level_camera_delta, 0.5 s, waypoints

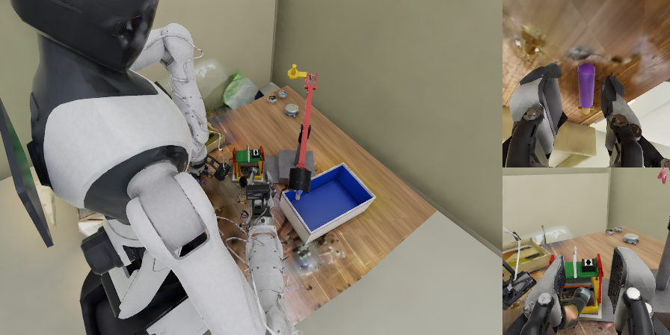R 29 691 469, -4 -24 97, 100 0 4, 40. L -212 890 583, -6 100 3, -37 1 -93, 33. Camera 919, 0 81 58, 100 0 0

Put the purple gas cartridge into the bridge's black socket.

R500500500500500500502 L498515500500500500496
